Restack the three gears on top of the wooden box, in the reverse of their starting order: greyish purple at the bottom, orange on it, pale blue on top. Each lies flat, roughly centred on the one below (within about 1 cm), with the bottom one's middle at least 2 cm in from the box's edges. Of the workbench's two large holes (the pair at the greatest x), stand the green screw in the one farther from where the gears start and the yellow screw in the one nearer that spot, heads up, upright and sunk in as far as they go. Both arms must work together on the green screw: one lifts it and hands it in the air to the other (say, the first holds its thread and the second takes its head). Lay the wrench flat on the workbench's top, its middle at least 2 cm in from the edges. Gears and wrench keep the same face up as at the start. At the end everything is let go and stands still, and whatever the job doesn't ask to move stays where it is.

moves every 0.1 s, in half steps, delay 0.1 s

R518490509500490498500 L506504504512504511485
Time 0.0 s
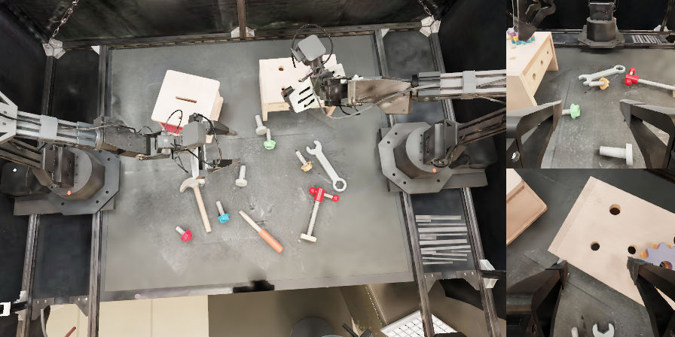C577 R528690345457577548581509558060 L495696308594534508491502600060

R535482516500478494500 L512508511523508521485
R565478531506468496500 L525510517538518536491
R584480540510460500500 L533512524548526546500
R576494536514466505500 L539516530551534555500
R563504529514478509500 L541518532551540557500
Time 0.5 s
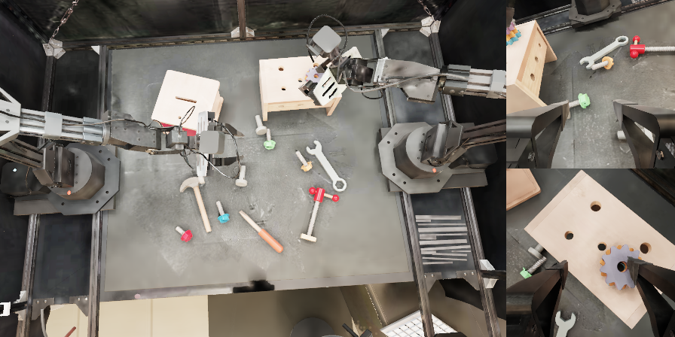C577 R543688352450576541563500577060 L499702311581558508511472595045

R531506512508488508500 L541522532547548558500
R510502502502496506500 L541522530539550560500
L541524528531554558500
L541524528527560557500
R498496500 L541526530519564555500
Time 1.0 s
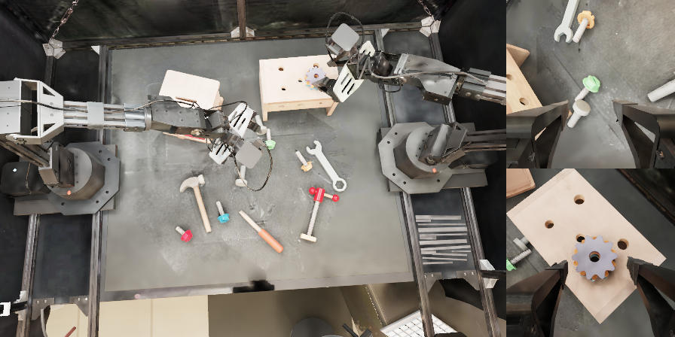C577 R547689353445573541559499581060 L506711317547588505565461565045

R498496500 L539526530512568553500
L539526530504568546500
L539526528500568540500
L533516524497556526500
L527508515497544516500
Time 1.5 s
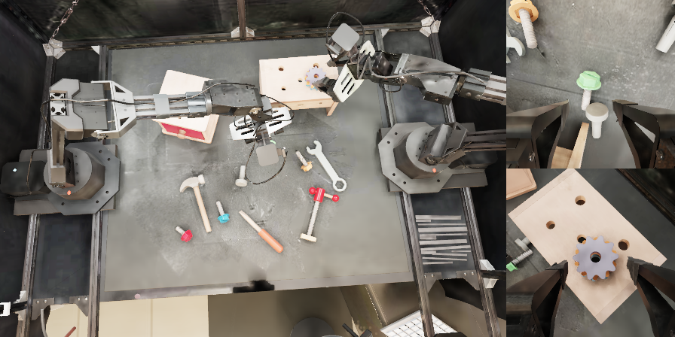C577 R546689353445573541559499581060 L511721323511599495598490518045

L520492509498522506500
L514484503498508500500
L510478502
L508476502
L508476502500500494500
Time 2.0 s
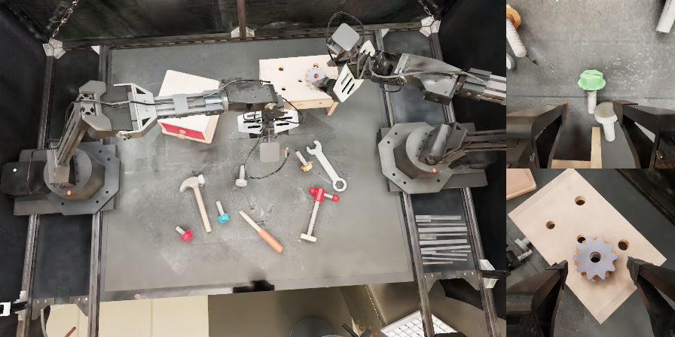C577 R547689353445573541559499581060 L513723324506600493600495508045

L508476502500500494500
L508478502
L506478500
L506480502
L504484502
L502490500
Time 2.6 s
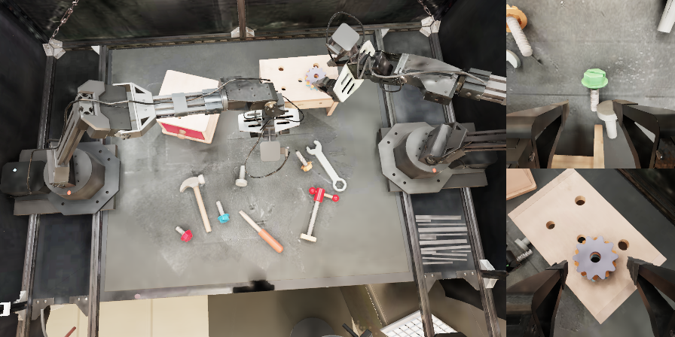C577 R547689353445573541559499581060 L514721324508599493599493508045

L500494500
hold
hold
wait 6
R498514500498500496500 L498516496498502502500
R498526500496500492500 L494530492498502506500
